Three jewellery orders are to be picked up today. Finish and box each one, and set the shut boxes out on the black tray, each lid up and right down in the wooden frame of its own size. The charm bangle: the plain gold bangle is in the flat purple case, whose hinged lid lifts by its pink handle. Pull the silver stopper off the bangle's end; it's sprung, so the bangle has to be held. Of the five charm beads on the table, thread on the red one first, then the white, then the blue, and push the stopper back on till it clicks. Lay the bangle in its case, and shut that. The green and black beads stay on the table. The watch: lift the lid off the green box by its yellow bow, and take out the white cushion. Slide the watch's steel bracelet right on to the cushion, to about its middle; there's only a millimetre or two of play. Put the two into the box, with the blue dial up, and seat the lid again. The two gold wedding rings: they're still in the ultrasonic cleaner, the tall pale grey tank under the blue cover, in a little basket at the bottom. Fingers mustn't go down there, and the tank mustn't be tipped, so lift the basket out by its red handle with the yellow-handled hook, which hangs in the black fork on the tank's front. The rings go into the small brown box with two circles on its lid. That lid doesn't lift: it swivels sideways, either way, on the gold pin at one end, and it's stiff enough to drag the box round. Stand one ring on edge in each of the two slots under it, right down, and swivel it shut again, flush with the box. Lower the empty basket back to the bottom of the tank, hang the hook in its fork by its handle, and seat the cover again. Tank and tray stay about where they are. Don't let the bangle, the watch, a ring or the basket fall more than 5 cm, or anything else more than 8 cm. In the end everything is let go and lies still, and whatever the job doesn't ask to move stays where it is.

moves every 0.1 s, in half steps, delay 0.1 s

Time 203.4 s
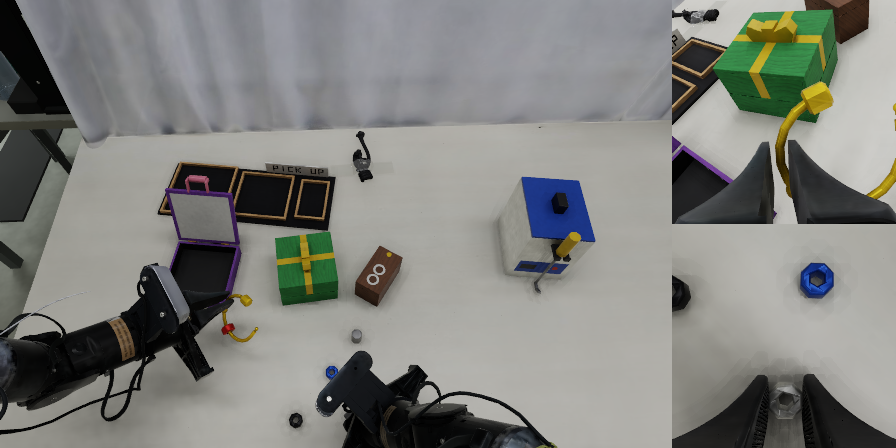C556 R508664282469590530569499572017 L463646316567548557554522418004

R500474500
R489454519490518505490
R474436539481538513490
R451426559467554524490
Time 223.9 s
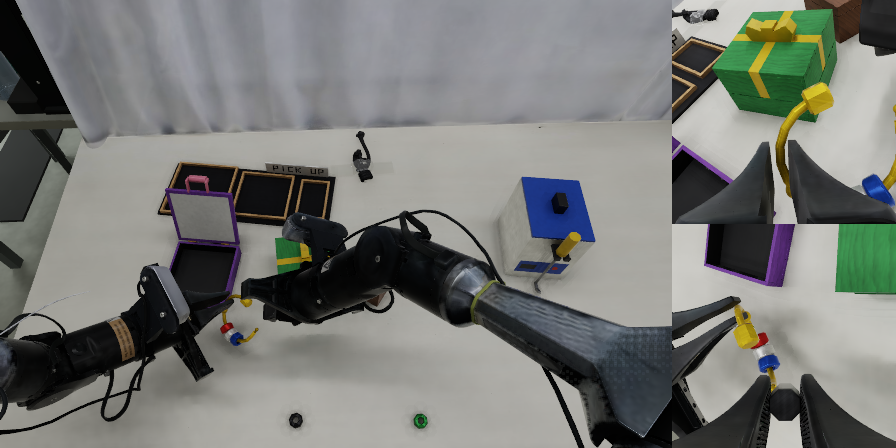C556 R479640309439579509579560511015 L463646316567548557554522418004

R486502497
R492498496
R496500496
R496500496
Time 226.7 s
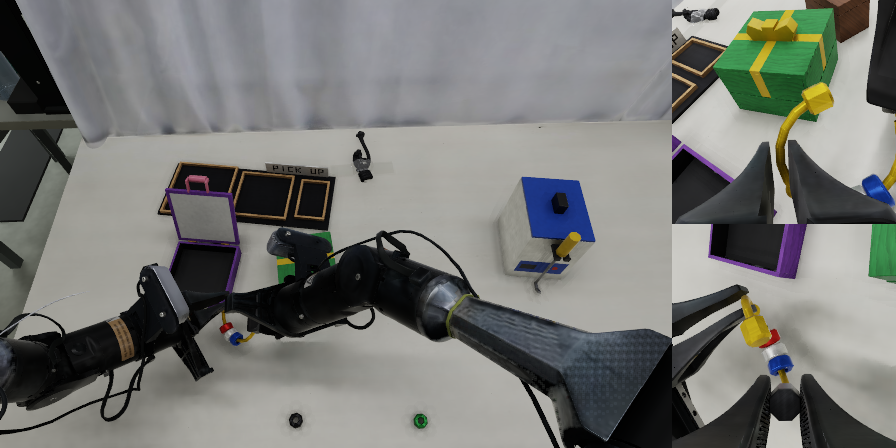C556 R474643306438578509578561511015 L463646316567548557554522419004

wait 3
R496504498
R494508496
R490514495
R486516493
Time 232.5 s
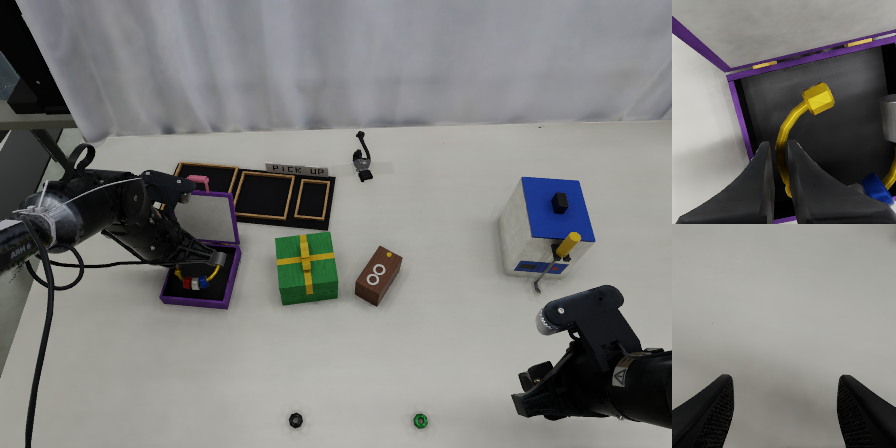C556 R564634286491594533596500526055 L440653336500598519597505474004

L502506502502498500496
L506512504506498500496
L504526504506498500496
L502536504
L502544502
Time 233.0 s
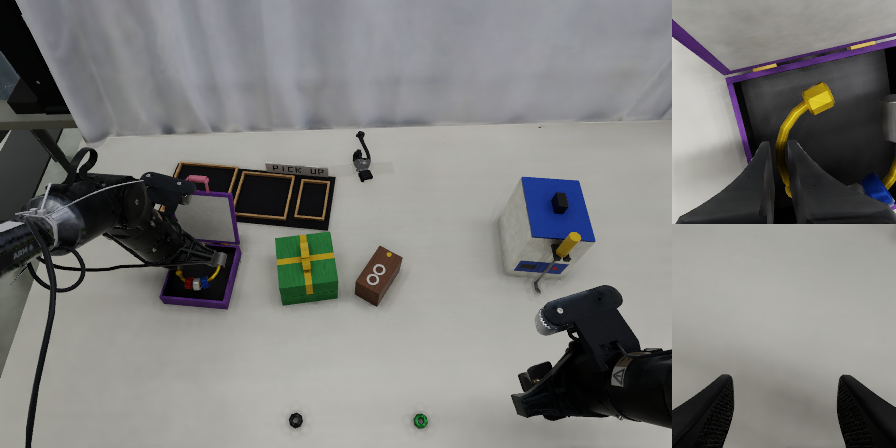C556 R564635286491594533596500526055 L440655337500598521597505475004

L502546500
L502532500
L502516502
L502506502
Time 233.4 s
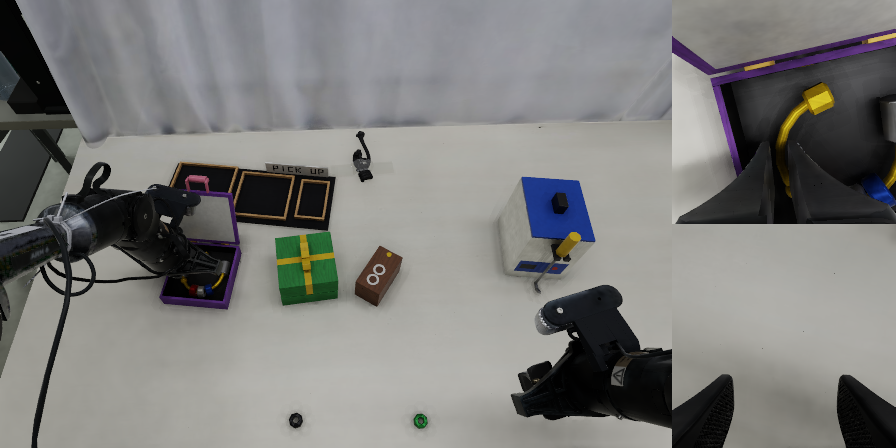C556 R564635287491594533596500526055 L440661337500598520597505475004

hold
hold
hold
L502504498
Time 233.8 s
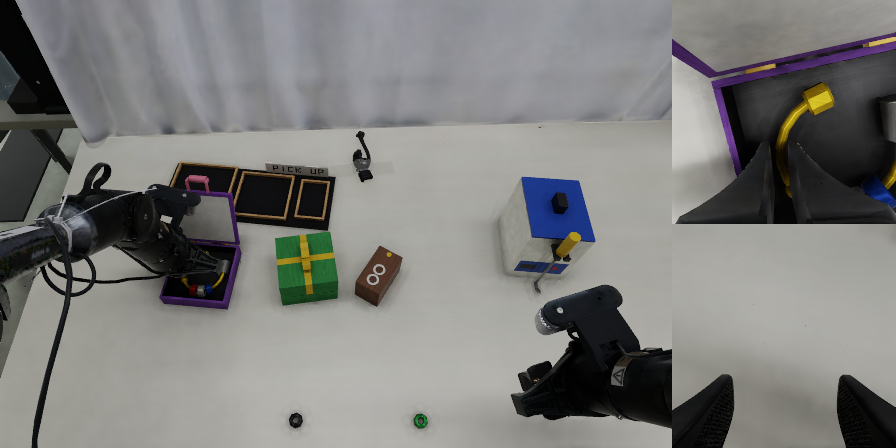C556 R564635287491594533596500526055 L440661337500598521597505476004

L502502498
L500502498
L500502496
hold
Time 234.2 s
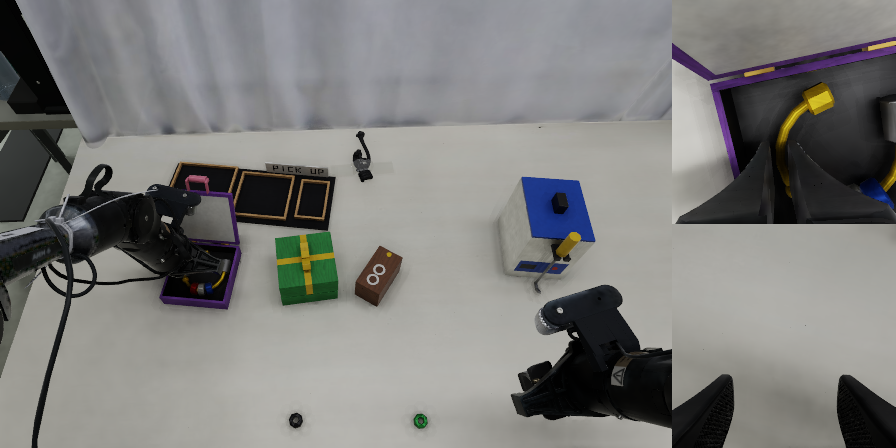C556 R564635287491594533596500526055 L441661337500598522597505476004

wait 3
L500502496498500500514
L500500496498500500512
L494476498500498498510
L490448501504494496500
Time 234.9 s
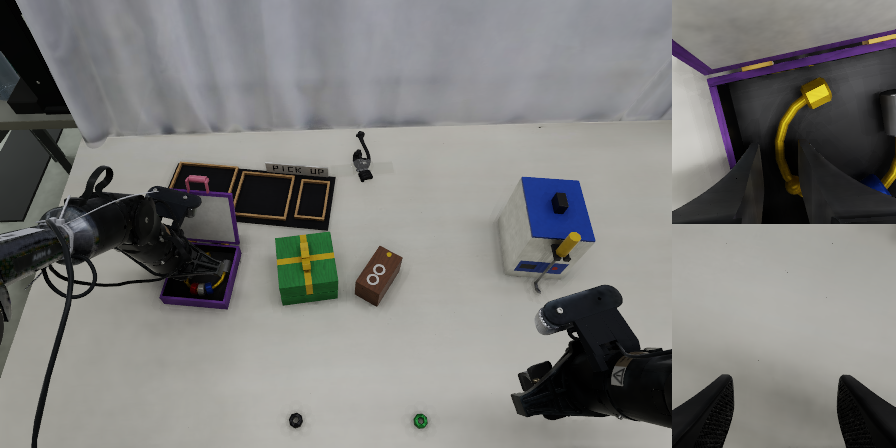C556 R564635287491594533596500526055 L441661336500598521597505476015

L474454503517482489500
L460470508529472482500
L468488510525476485500
L483490515517484489500
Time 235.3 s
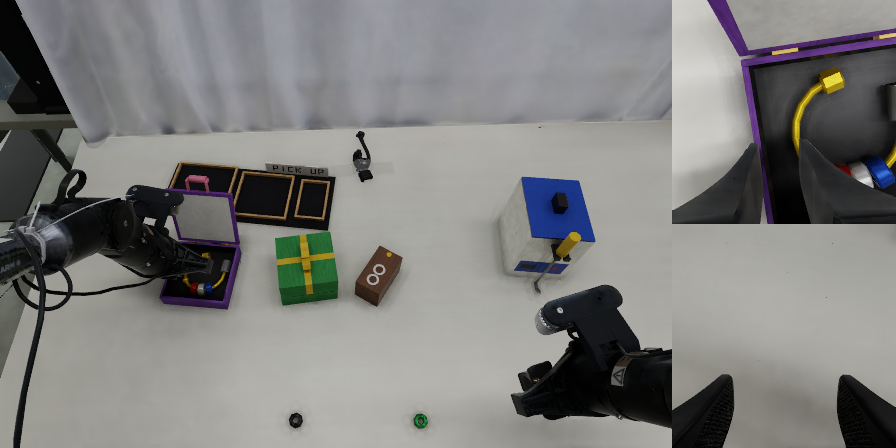C556 R564635287491594533596500526055 L436658335503596529599501486016

L495486516510492495500
L499484514508496498500
L499486512506498498500
L497486512506498498500
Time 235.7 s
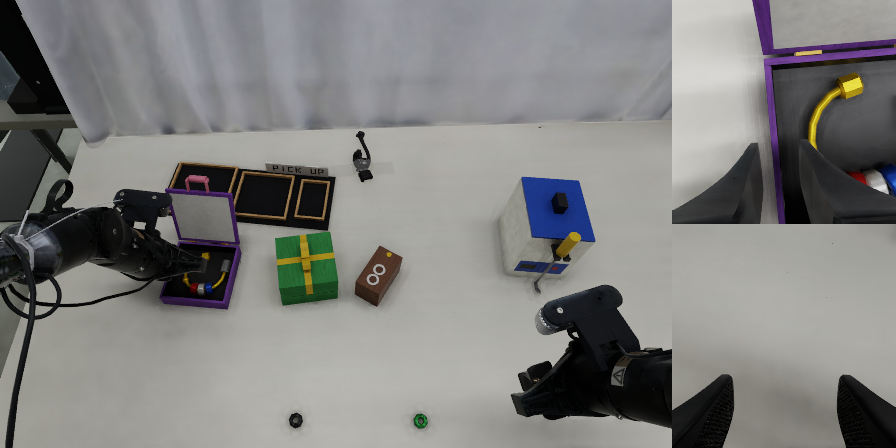C556 R564635287491594533596500526055 L436657336503595531599500488016

L498488508
L498490508
L498494506
L498496504
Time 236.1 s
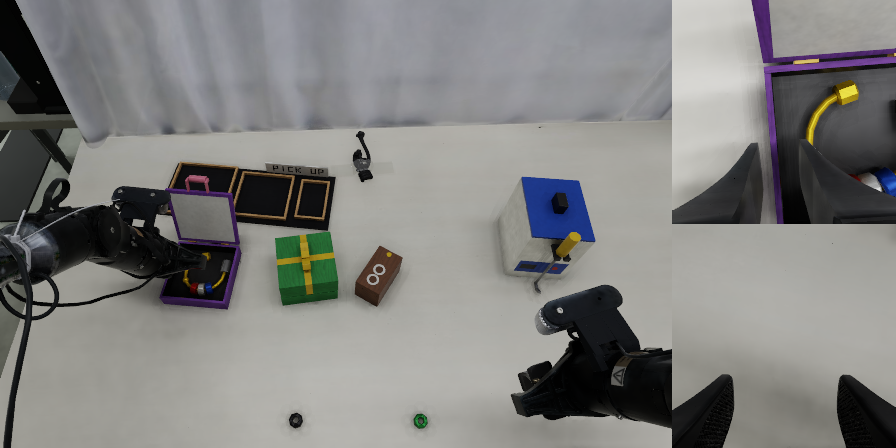C556 R564635287491594533596500526055 L436656336504594533599500489016

L500496504
hold
hold
hold
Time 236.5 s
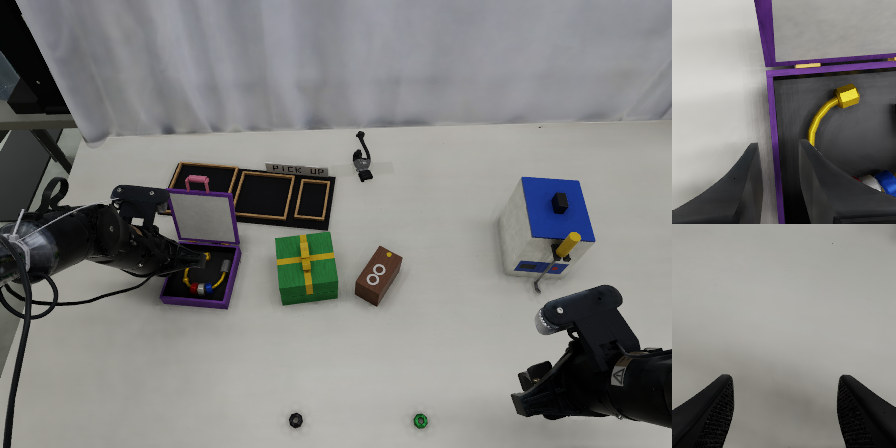C556 R564635287491594533596500526055 L436656337504594534599500489016

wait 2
L496510500
L492518502500496500500
L492528502
L494538498
L496538492
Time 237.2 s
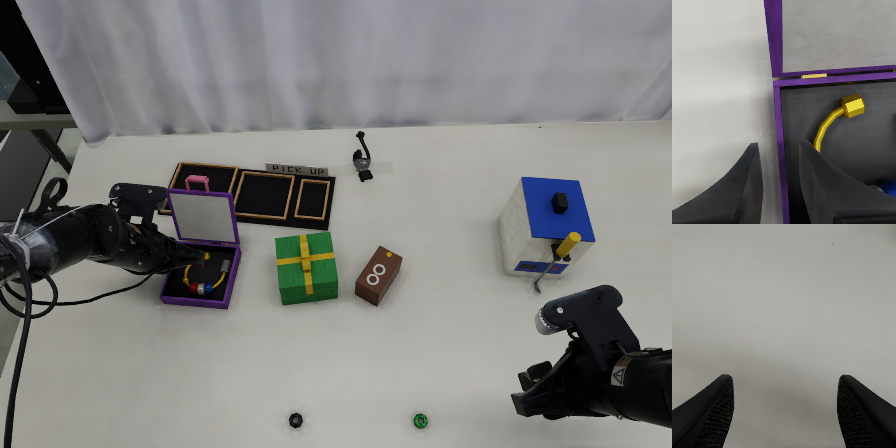C556 R564635287491594533596500526055 L435656339504593536599500490016

L497530488
L497522488
L499520488
L499520488
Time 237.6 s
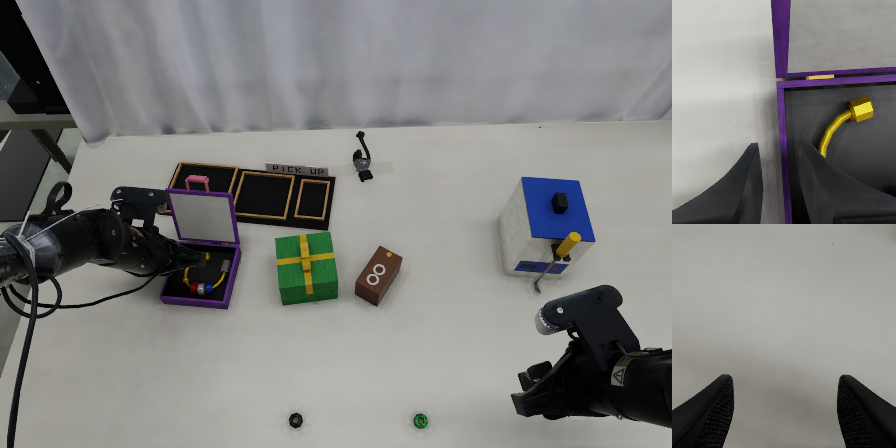C556 R564635287491594533596500526055 L435658339504593536600500491016

L499520488
L499516490
L500510494
L500504498
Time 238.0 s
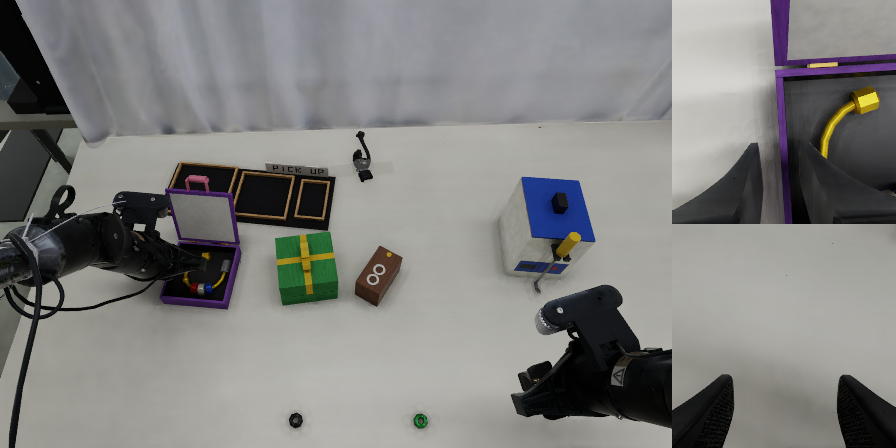C556 R564635287491594533596500526055 L435660338504594534600500491016

hold
L500500500500500500484
L500500500500500500484
L500500500500500500495
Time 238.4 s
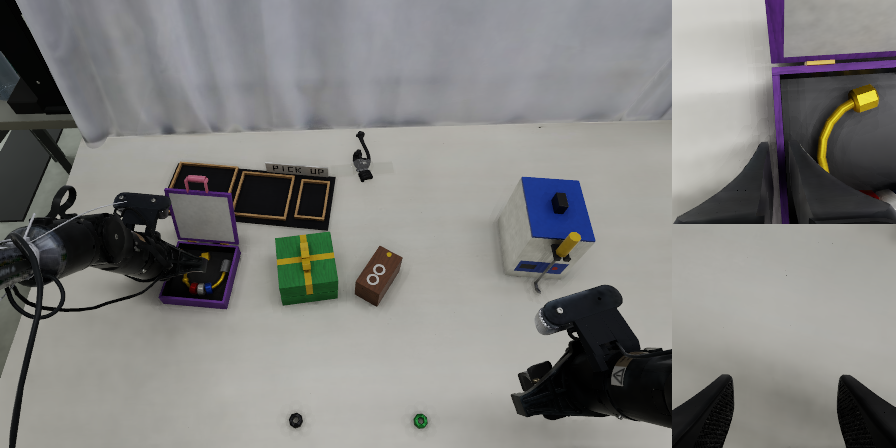C556 R564635287491594533596500526055 L435661337504594534600500490005

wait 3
L498476502
L498452502
L495446552502502498497
L494440608506502496496
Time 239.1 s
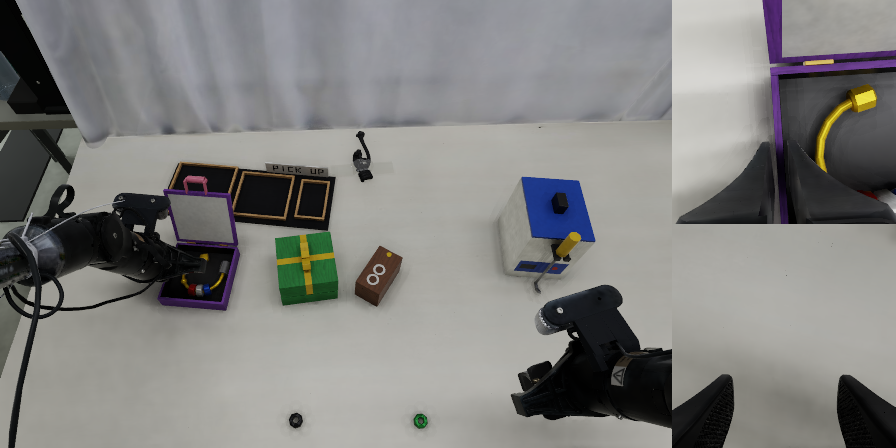C556 R564635287491594533596500526055 L435660337504595531600499490004

L490444661514502495496
L491454675514502493496
L491466667512502491497
L492472657512502491496
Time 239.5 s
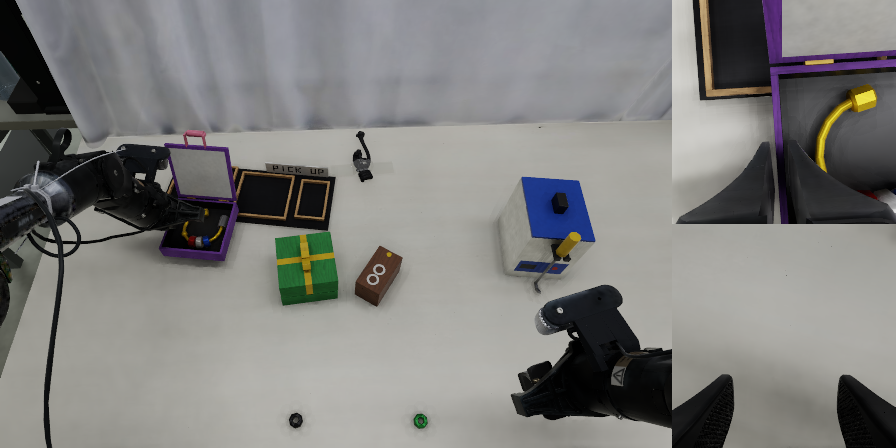C556 R564635287491594533596500526055 L432656360506594534599498489004

L494478626510502491496
L497484602510500491496
L501478560508500494496
L504476532508500496496
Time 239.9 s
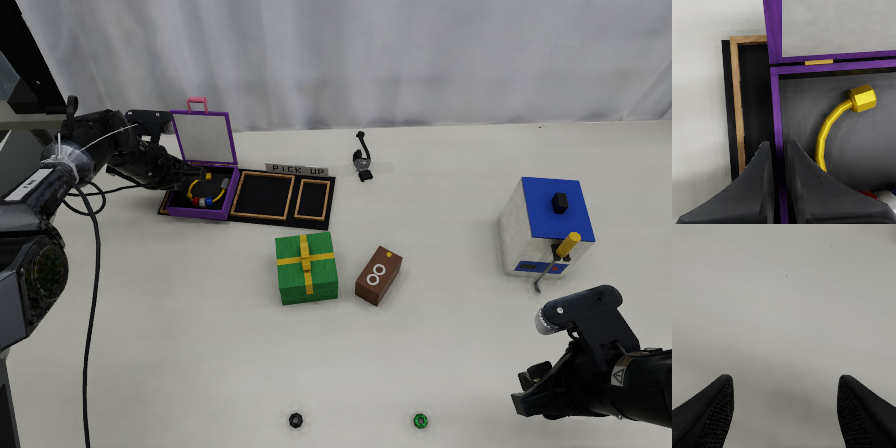C556 R564635287491594533596500526055 L431658379510593536599494488004

L505476516506500498496
L505476514506500500496
L505476514506500500496
L507476514506500500496
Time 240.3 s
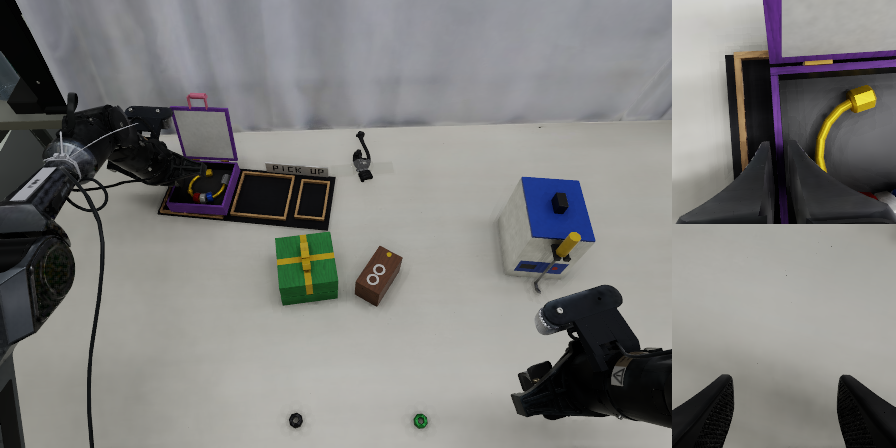C556 R564635287491594533596500526055 L430658381511593536599493488004

L505478512506500500496
L502478508
L502480506
L500484504
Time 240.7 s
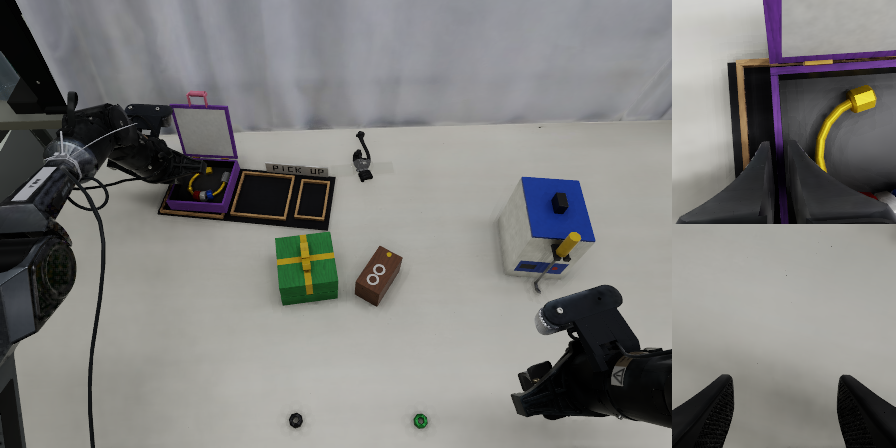C556 R564635287491594533596500526055 L430657382510592537599494488004

L500484504
L502486504
L500488502
L500492502
hold
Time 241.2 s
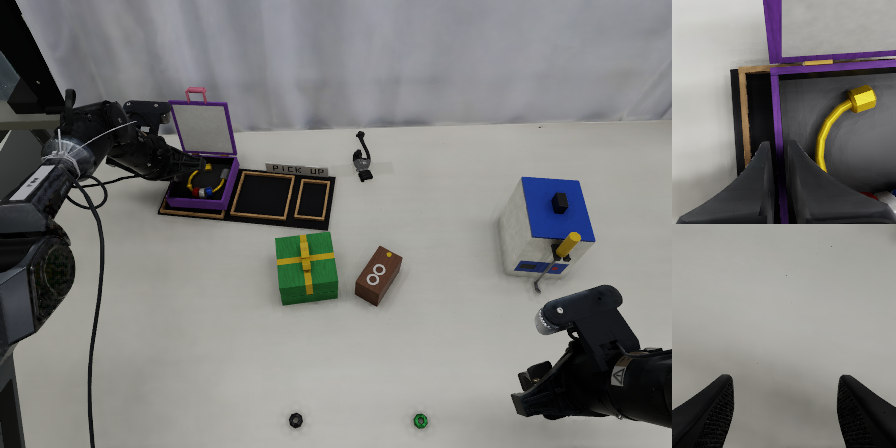C556 R564635287491594533596500526055 L430656382510592539599494488004

hold
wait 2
L488508503504500498497
L476516507510500497497
L478524507510500497497
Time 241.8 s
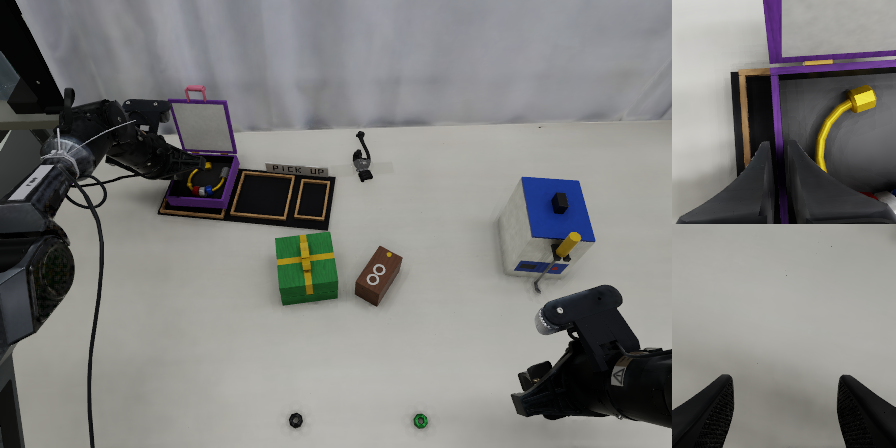C556 R564635287491594533596500526055 L430656383511591539599493488004

L480528507508500500497
L490520505
L496514504
L498512500
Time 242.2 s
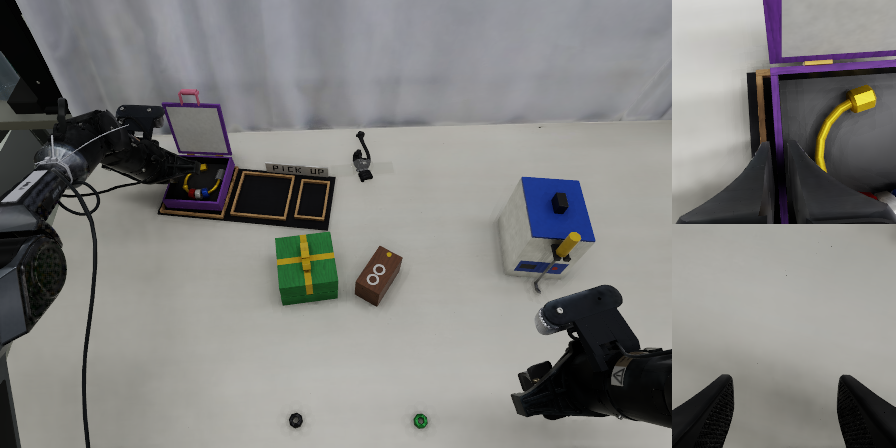C556 R564635287491594533596500526055 L428658383512590543599493488004

L498512500
L494514498
L492512496
L490512495
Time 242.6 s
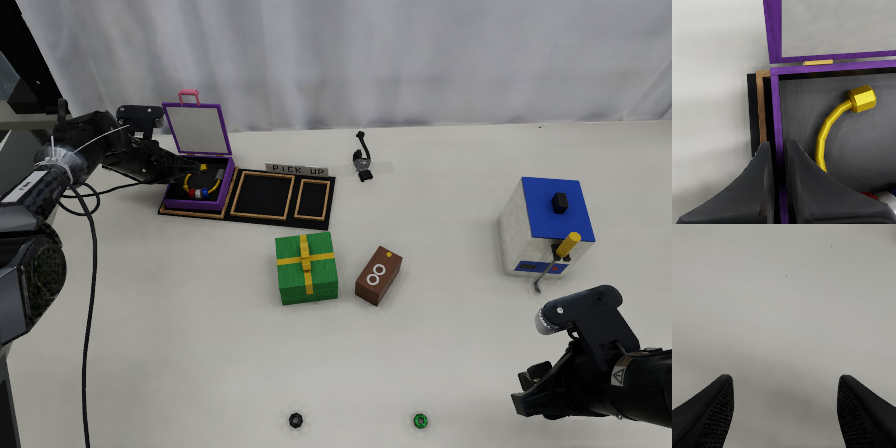C556 R564635287491594533596500526055 L428658383512589543599493488004

L490510495
L494512494494500504497
L498514496490500509497
L500518496489500513497
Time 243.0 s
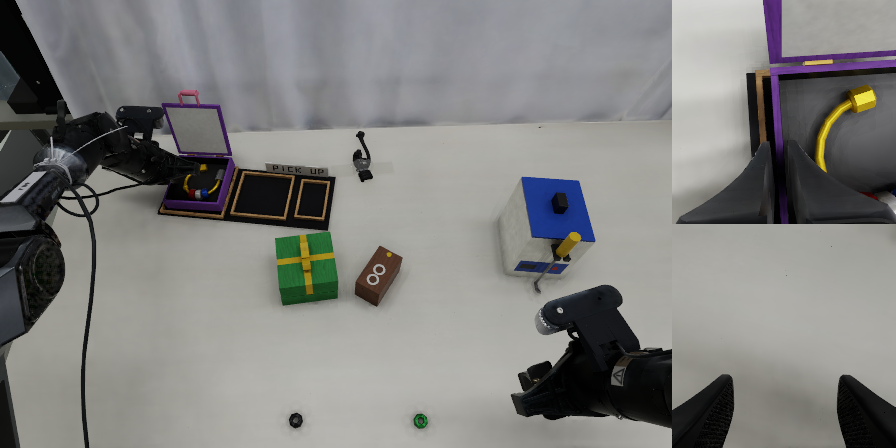C556 R564635287491594533596500526055 L427658384511590543599494488004

L500520496487500515497
L504520494491502510497
L502518494492502506497
L500514494494500504497
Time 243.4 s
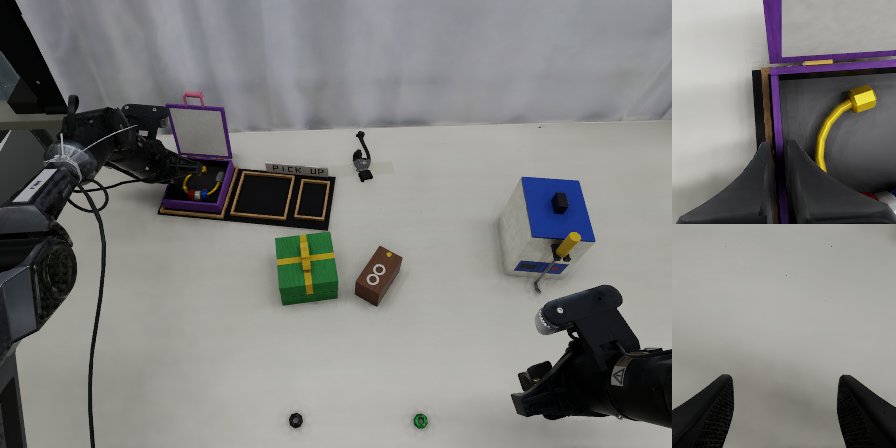C556 R564635287491594533596500526055 L427659384507591540599498488004

L500514494
L500514494
L500512496
L500512496
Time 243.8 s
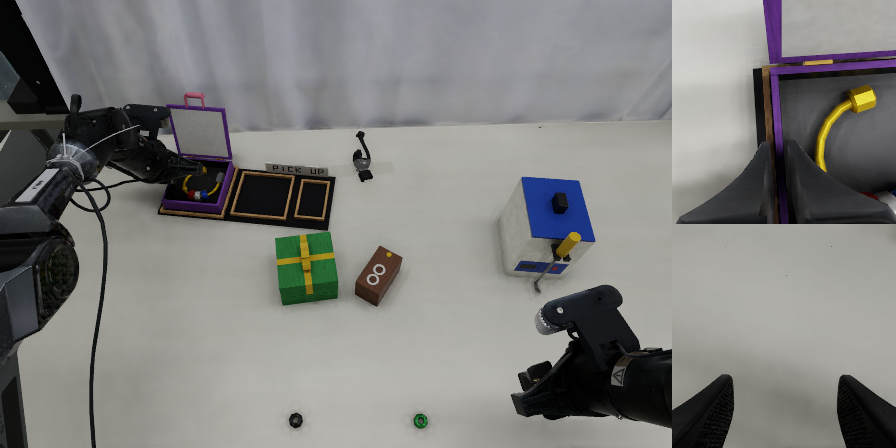C556 R564635287491594533596500526055 L427659384505592539599499489004

L500512496
L500510496
L500510496
L500510496
L500510496
L500508496
L500508496
L500508498
L502508498
L502506498
L500506498
L502506498
L502506498
L500506498
L500506498
L500504498
L500504498
L500504498
L500504498
L500504498
L500504498
L500504498
L500504498
L500492498
L500482498
L500472498
L500462498
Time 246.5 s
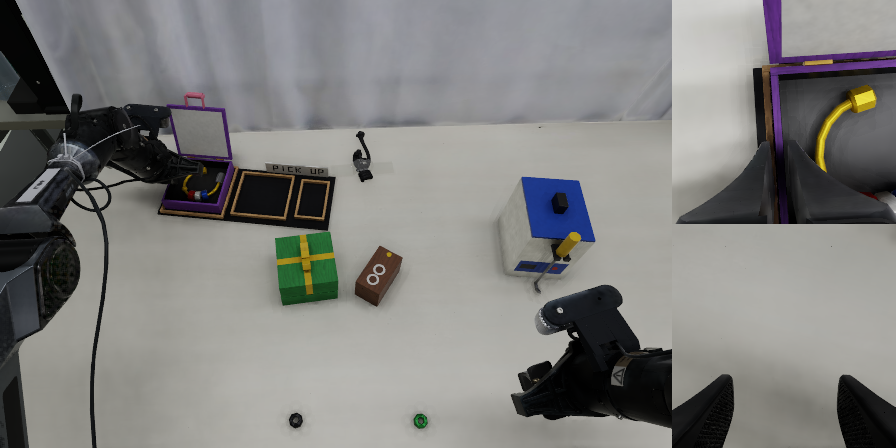C556 R564635287491594533596500526055 L427659384505592539599499489004

L520466501508502492496
L536468504515500483497
L534468506515500483497
L530468506511498485496
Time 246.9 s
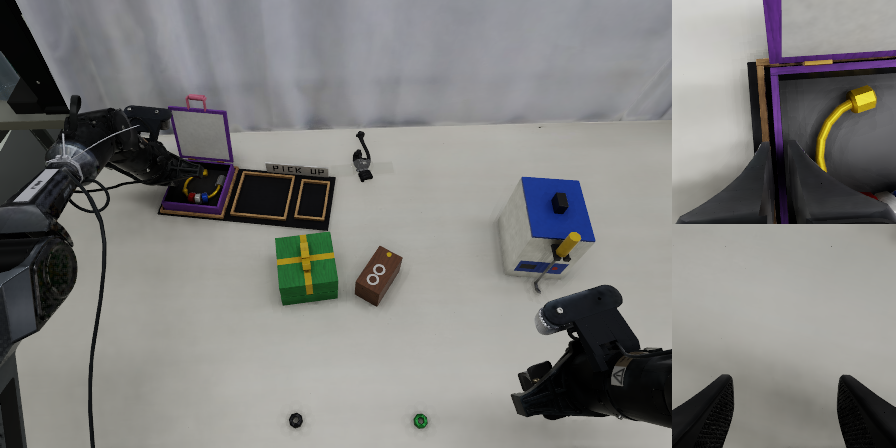C556 R564635287491594533596500526055 L427659383507592539599498487004

L530470506507498488496
L530470506507498490496
L530470506507498490496
L530470506505498490496
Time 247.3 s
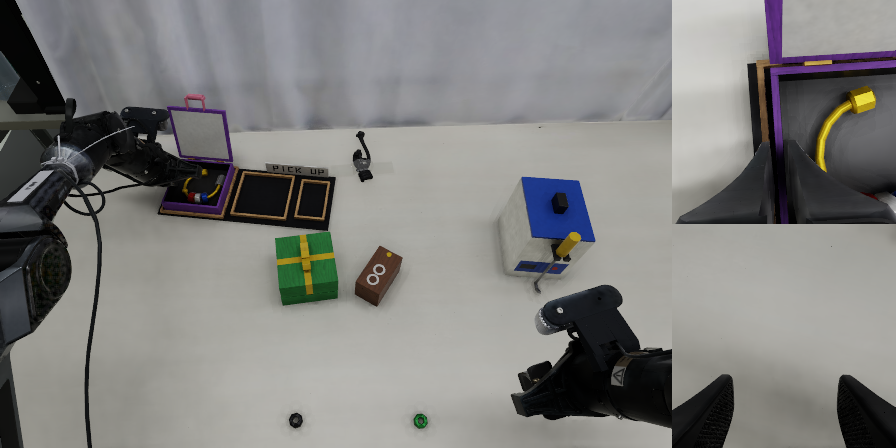C556 R564635287491594533596500526055 L427659382508591541599497487004

L528472507506498492496
L526474507506500494496
L522474507506500496496
L514476509
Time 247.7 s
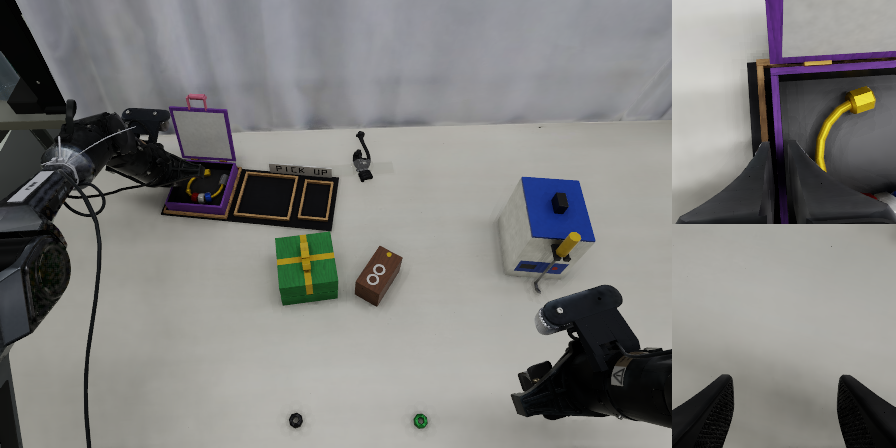C556 R564635287491594533596500526055 L430659382511591541599494488004

L505476510
L490480509
L466486508504498504496
L456490508502496506496
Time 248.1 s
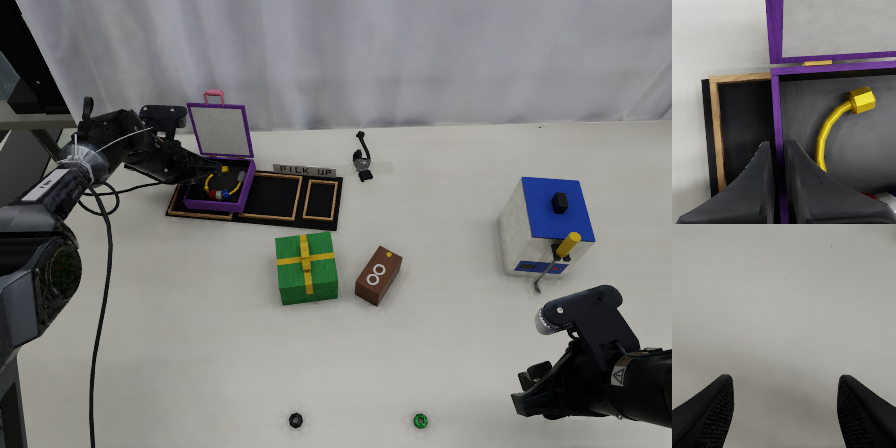C556 R564635287491594533596500526055 L438657382515590541599490486004

L462494506502496506496
L476498503
L492504500
hold
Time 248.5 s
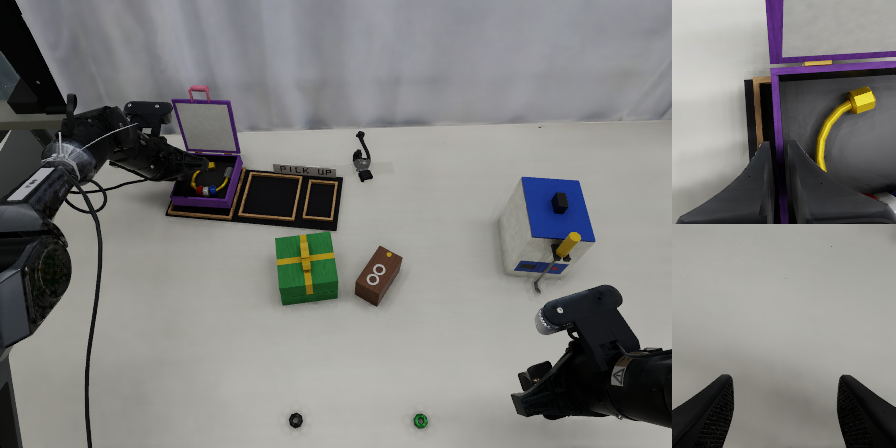C556 R564635287491594533596500526055 L432656383512590543599492488004

L504502500
L504502500
L504502500
L504502500
L504502500
hold
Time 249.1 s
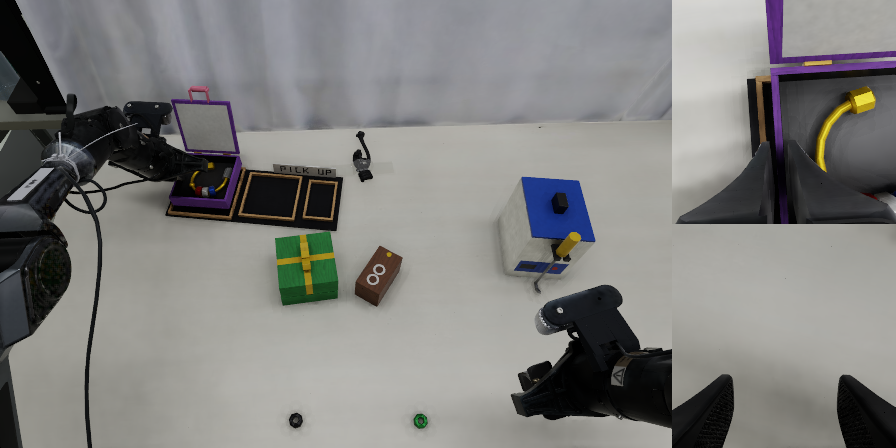C556 R564635287491594533596500526055 L432656383512590543599493488004

hold
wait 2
L494514498504498496496
L488526499506496494496
L488522499506498496496
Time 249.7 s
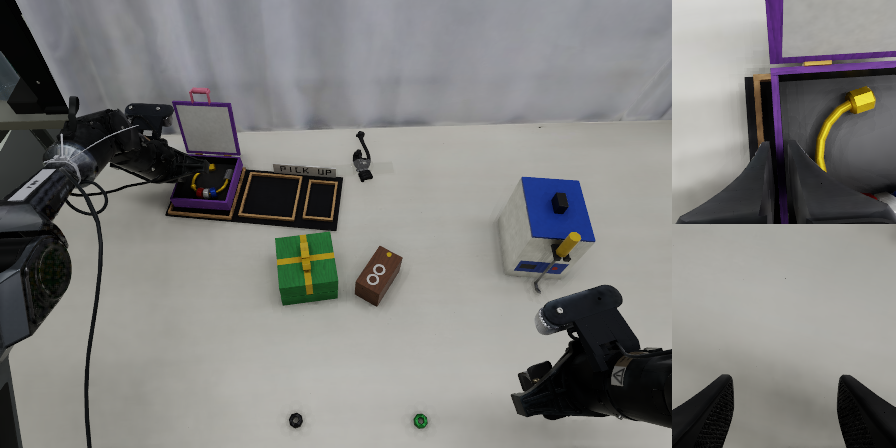C556 R564635287491594533596500526055 L432657383512589543599493488004

L490510501
L492506500
L492506500
L490506499
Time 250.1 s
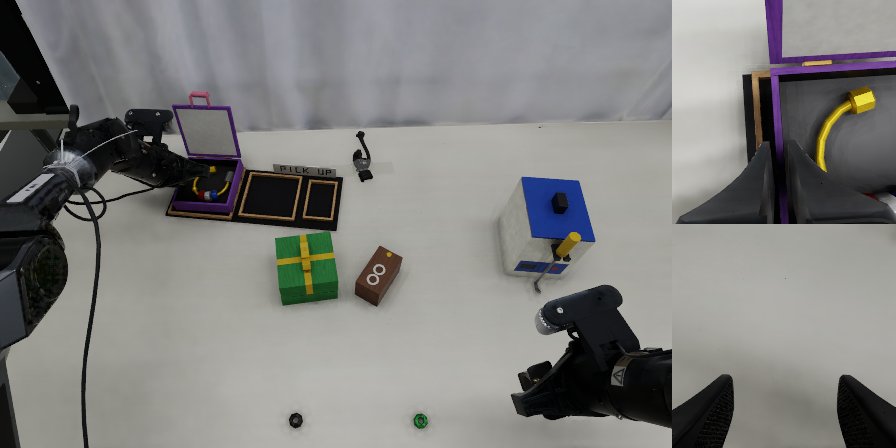C556 R564635287491594533596500526055 L432658383513588545599492488004

L486506497
L484506495
L484506493
L490510495494500504496
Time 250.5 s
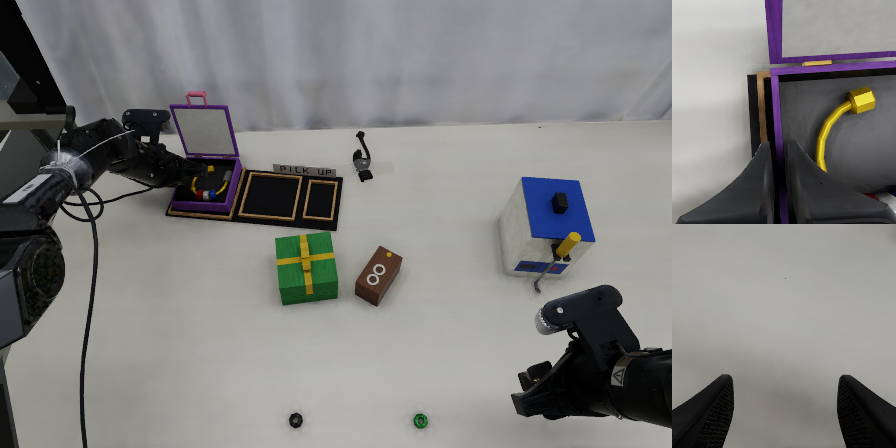C556 R564635287491594533596500526055 L431658383513588546599491489004

L498512494490500509496
L502514496489500511496
L504516496487500513496
L502516496488500509496
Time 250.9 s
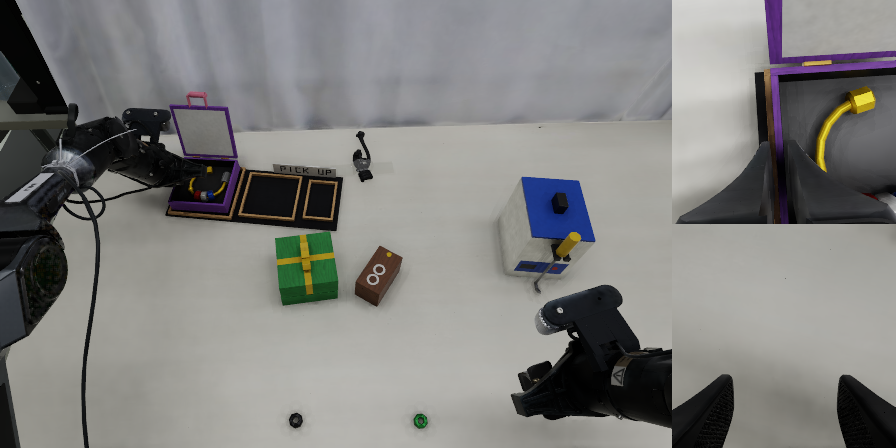C556 R564635287491594533596500526055 L430659383510589544599495489004

L500512494492500506496
L500512494494500502496
L500512494
L500512494
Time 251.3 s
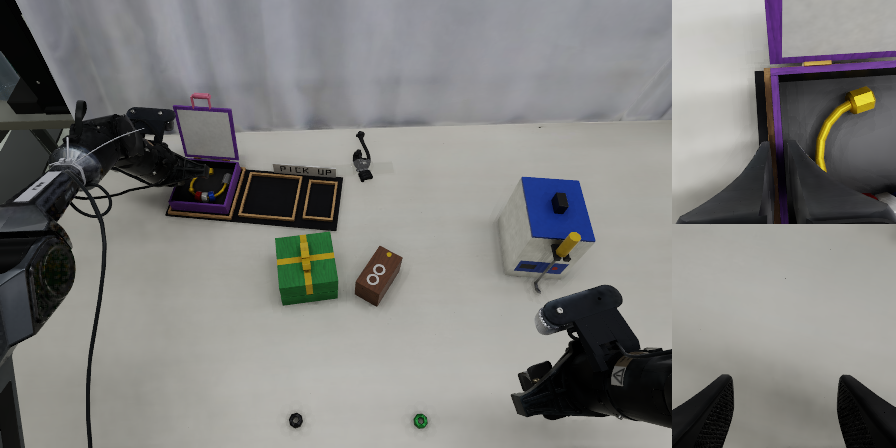C556 R564635287491594533596500526055 L430659383508590543599497489004

L500510494
L500510494
L500510494
L500510494
L500508494
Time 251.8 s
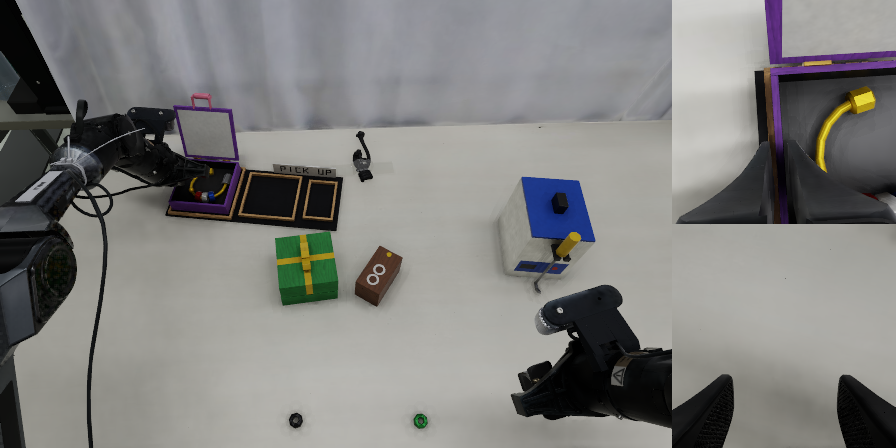C556 R564635287491594533596500526055 L430659383507590542599497489004

L500508496
L500508496
L500508496
L500506496
L502506496
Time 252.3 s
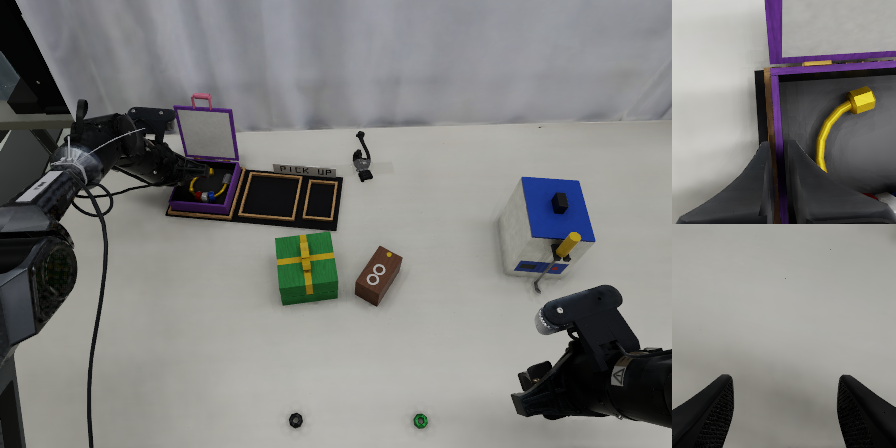C556 R564635287491594533596500526055 L430659383507591542599497489004

L500506496
L500506496
L500506496
L502506496
L500506496
L500504496
L500504496
L502504496
L502504498
L500504498
L500504498
L500504498
L500504498
L500504498
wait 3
L500492498
L500480498
L500470498
L500460500
L520464505508500492496
L538468508517500483496
L535470512517500485496
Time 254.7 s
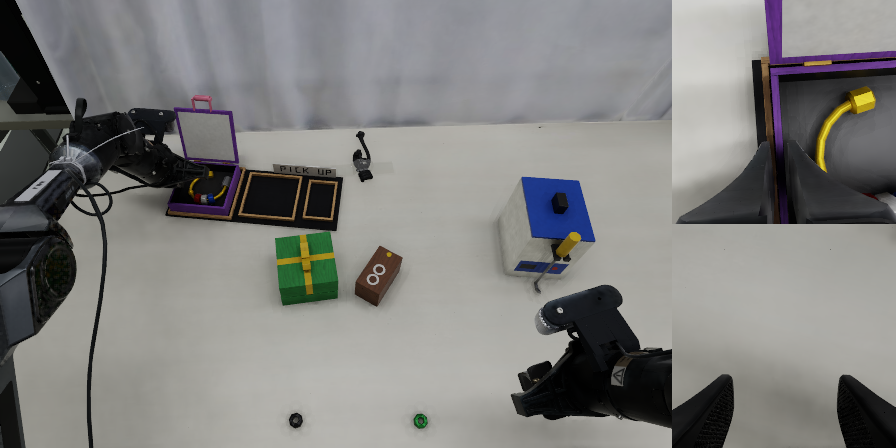C556 R564635287491594533596500526055 L431659381508591540599496489004

L529468513513500489496
L527468515510500493496
L527470515510500493496
L527468515510500493496
